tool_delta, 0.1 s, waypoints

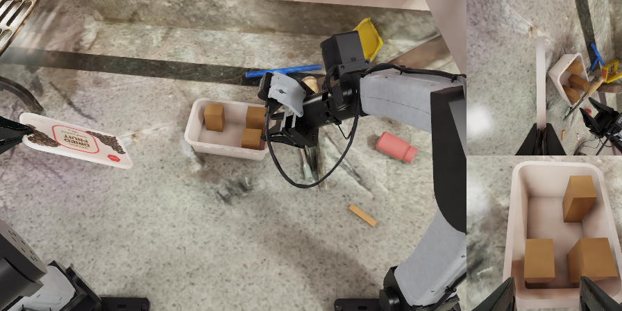R 49 633 449, -73 66 18, 18 -7 98, 45. L -327 494 348, 45 75 49, 48 -67 57, 5. Camera 730, -3 85 52, 100 3 0

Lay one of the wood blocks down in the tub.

R501496513507502507501 L500500499500501500495
